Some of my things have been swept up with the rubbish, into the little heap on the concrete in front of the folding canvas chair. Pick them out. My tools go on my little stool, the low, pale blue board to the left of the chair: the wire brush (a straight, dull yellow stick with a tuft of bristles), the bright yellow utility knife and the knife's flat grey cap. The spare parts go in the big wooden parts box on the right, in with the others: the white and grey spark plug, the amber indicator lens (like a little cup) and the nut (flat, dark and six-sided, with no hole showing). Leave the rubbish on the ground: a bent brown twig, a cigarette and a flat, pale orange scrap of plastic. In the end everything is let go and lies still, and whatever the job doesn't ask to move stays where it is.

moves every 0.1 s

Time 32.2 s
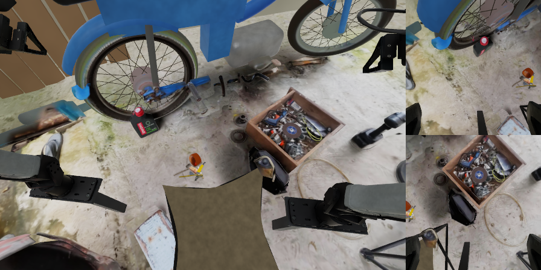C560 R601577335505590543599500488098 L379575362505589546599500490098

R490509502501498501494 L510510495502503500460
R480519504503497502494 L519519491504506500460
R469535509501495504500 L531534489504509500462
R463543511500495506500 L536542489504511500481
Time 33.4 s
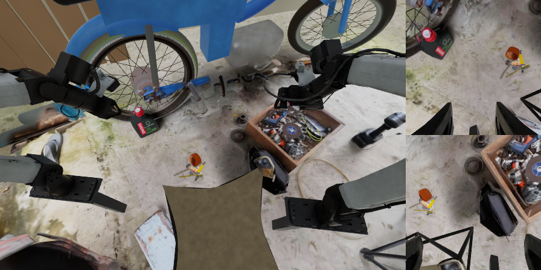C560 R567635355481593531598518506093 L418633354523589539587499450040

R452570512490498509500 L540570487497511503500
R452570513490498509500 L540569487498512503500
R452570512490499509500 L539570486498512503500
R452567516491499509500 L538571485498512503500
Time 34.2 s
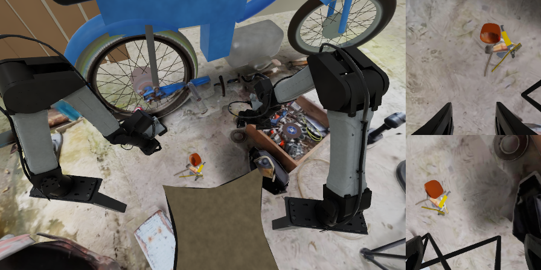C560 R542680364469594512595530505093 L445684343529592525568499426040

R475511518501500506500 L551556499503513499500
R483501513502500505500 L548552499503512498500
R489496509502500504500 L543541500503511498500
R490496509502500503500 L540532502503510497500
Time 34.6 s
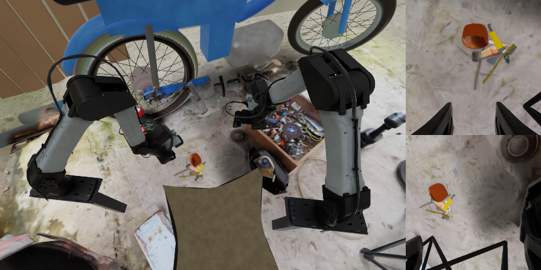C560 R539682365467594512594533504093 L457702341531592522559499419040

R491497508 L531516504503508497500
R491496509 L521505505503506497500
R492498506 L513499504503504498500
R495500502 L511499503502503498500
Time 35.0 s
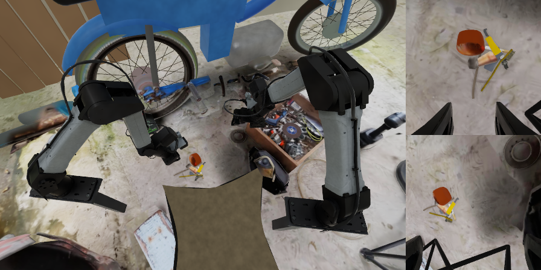C560 R537681368465593513594534505093 L461705342533592522557499418040

R498501500 L511499503502503498500
L511499503502503498500
L509499502502503498500
L505500500
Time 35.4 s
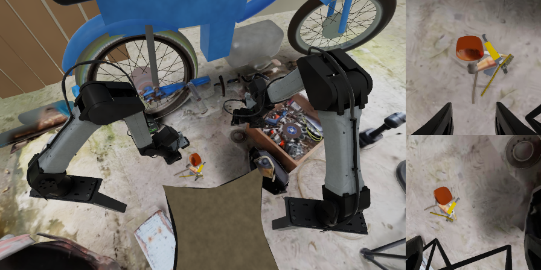C560 R536682368465593513594535505093 L463705343535591523555500416040

hold
hold
hold
hold
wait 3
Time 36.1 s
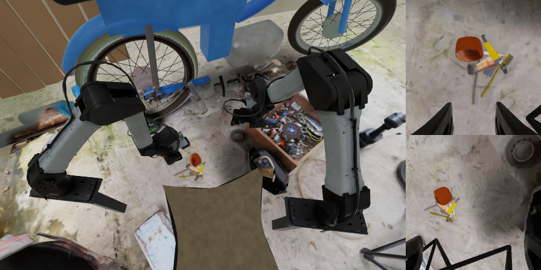C560 R536681368465593513594535505093 L463705342535591523554500416040

L502515493497509508484
L503530486495519516484
L505541480494528522492
L505543478494532523500
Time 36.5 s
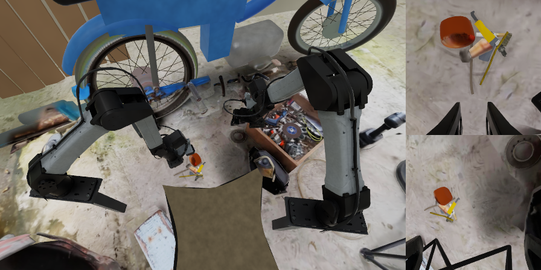C560 R536681368465593513594535505093 L464715338520597510538502407025

L507547480494534521500
L507551482494534519500
L504553488496525513500
L501552493498517508500
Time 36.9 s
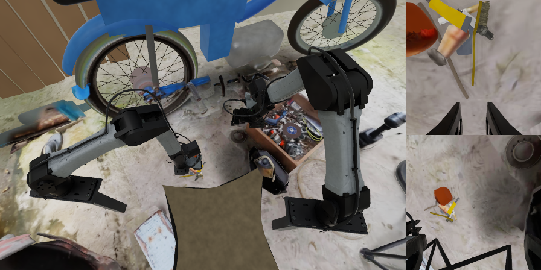C560 R536681368465593513594535505093 L467733332503600500507500400025

L500541499499509504500
L500531502500505502500
L501516503
L500505503
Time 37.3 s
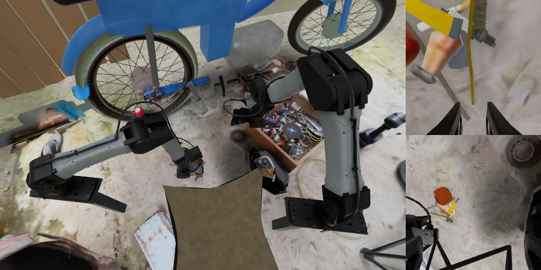C560 R536681368465593513594535505093 L468743332502600500501500400025

L498500502
L497500501
L496500500
L496500500
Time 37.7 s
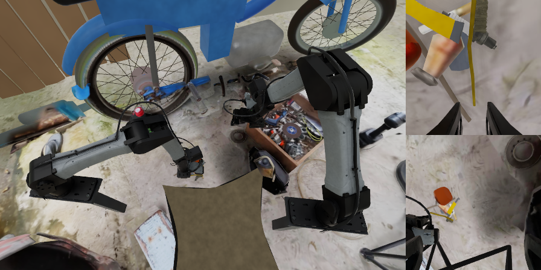C560 R536681368465593513594535505093 L468743332501600500501500400025

L496500500
L497500501
L498500501
L498500501
L498500501
hold
L498506501
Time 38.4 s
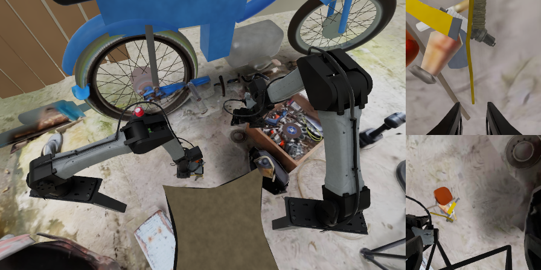C560 R536681368465593513594535505093 L468744332501600499501499400025

L497511500
L497516500500499501500
L496518500
L498518502
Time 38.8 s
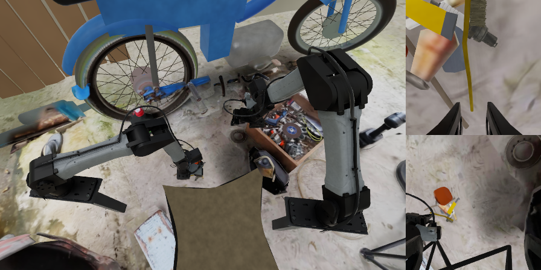C560 R536681368465593513594535505093 L467749331500600499501499400025

L499518503501498500500
L500517502
L499516502
L499514502
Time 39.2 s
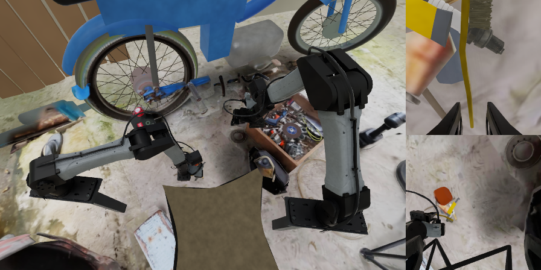C560 R536681368465593513594535505093 L466754331500600499501499400025

L500512503
L501508503
L502505503
L502502503
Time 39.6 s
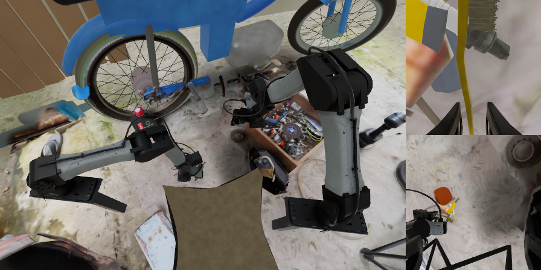C560 R536681368465593513594535505093 L467757331500600499501499400025

L502501503
L501500503500498499495
L500501502500498499495
L499501501500498500492
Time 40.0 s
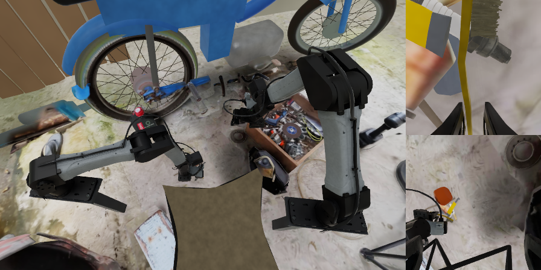C560 R536681368465593513594535505093 L467757332500600499501499400019

L498501500500498500492
L499501500500499500492
L499501500500499500493
L499501500500499500495
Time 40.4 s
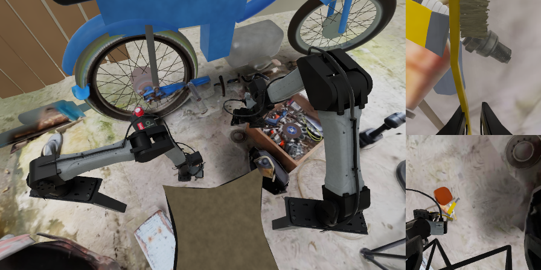C560 R536681368465593513594535505093 L467757332500600499501499400015

L499501500500499500495
L510488506501499497506
L522475512503500495500
L520469511502500495500
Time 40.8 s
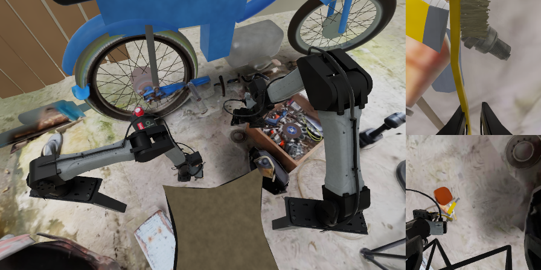C560 R536681368465593513594535505093 L466757331499600499502499400015

L522463512503500495500
L525458513503500494500
L524457513503500494500
L520454511503500495500
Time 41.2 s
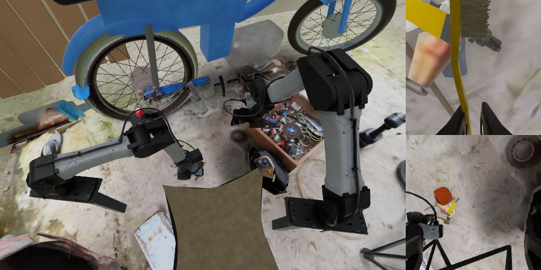C560 R536681368465593513594535505093 L467749332500600499502499400015

L517451510502500495500
L520444511503500494500
L525438513504500493500
L512463507502500497500
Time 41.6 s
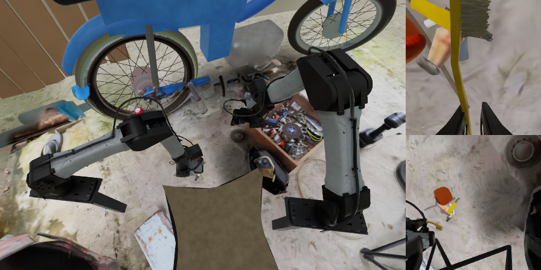C560 R536681368465593513594535505093 L468737332501600500502500400015

L497490499500500500500
L489502495
L490503495
L494501497
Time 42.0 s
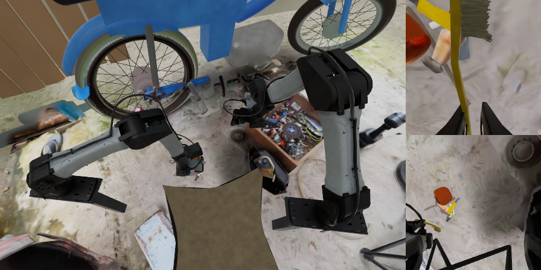C560 R536681368465593513594535505093 L468735332501600500502500400015

L496501498
L496501498
L496501499
L496500499
L498500499
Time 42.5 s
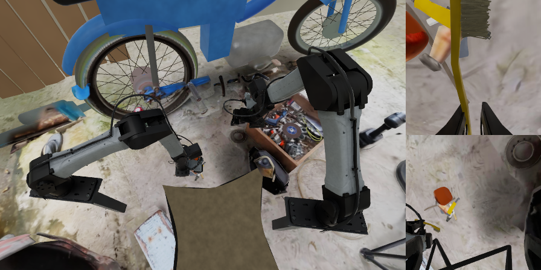C560 R536681368465593513594535505093 L467736331500600499502499400015

hold
hold
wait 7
R489511497502498500490 L492491500501496498500
R478522495504495499490 L483482499502492497500
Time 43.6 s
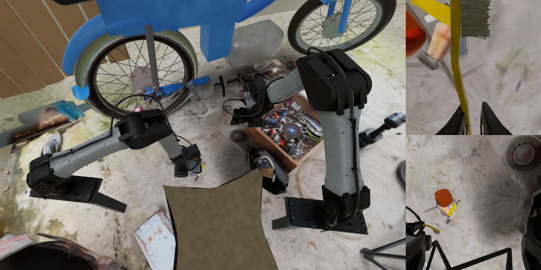C560 R535682369464592516593535507086 L463736330500600500503500400015

R465537488505492498495 L460482490500487499500
R459548481505490497500 L455482489501484498500
R455551480508489497500 L447486481500484499500
R453551481510489497500 L438490473499485502500
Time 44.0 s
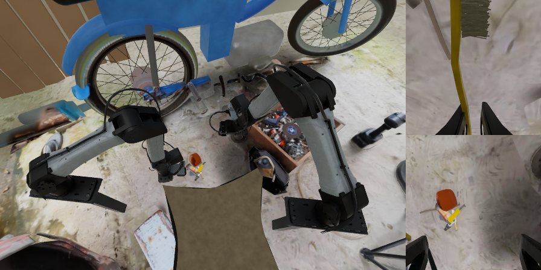C560 R519697364463591520592533523084 L443734323500600500517499402015

R453549481511489498500 L431494462498489504500
R453549479512490498500 L428497455498491506500
R456550474512490498500 L436498446498498506500
R459550470512490498500 L440499436498505507500
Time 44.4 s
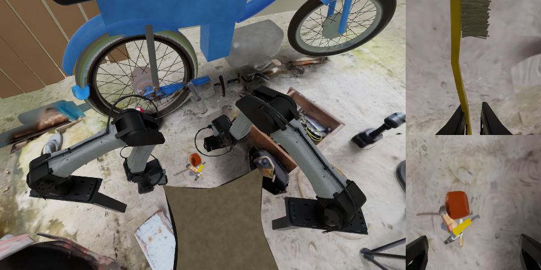C560 R501713357458587527587529541084 L422732309499600499523499403015

R464551469511491498500 L458496425499517508500
R468551471511492498500 L477495422500524507500
R477549481508495498500 L511492425500529501500
R485547489506497498500 L533490428500530497500
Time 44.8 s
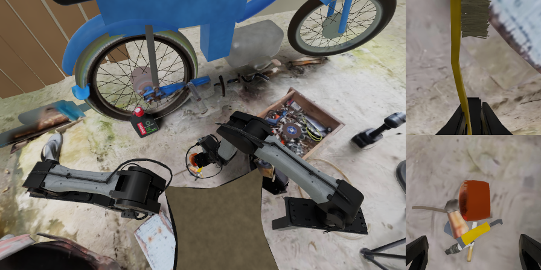C560 R489731348456584531581523553084 L413730284489599502486501401015

R490534502505500500500 L545489431499530496500
R490523509505501501500 L555491428497533494500
R493510508503501501500 L549491428497536496500
R495503504 L541492430498539498500
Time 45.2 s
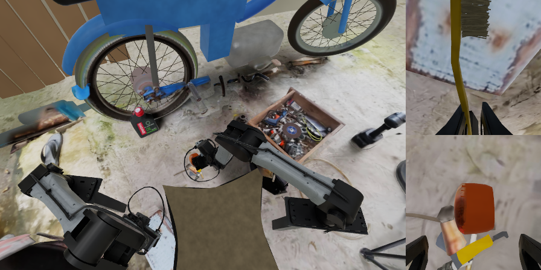C560 R486738350455582535581522554084 L423729263489599507451501413015

L527507445499536500500
R502503498 L520523457499533500500
R503504497 L509530478500522501500
R502504497 L494534499503513503500
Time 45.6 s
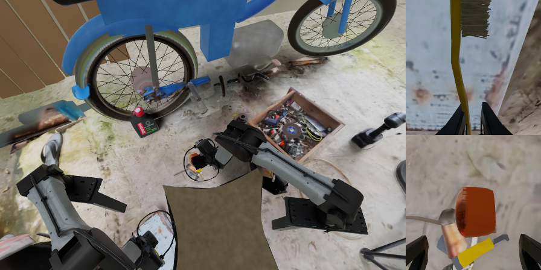C560 R485737350454582535581522554084 L430736250492599507429499430015

R503504497 L492527506503507502500
R502503498 L499520500501505500500
R502502498 L504511496500504499500
L505505495500504499500
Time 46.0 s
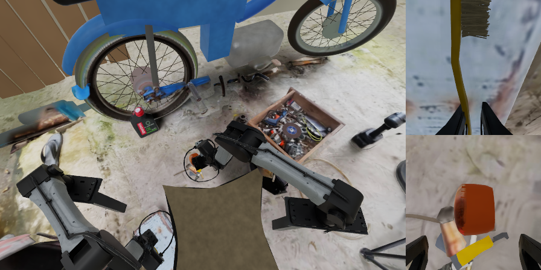C560 R486738350455582535581521554084 L428741252490599509427499431015

L503502496500504499500
L502502497501503499500
L501502498501503500500
L501502498500503500500
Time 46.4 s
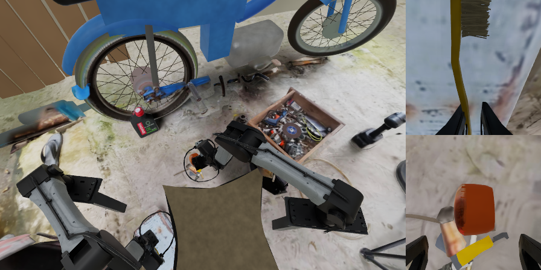C560 R486738350455582535581521554084 L429742251491599509427499432015

L501502498
hold
hold
hold
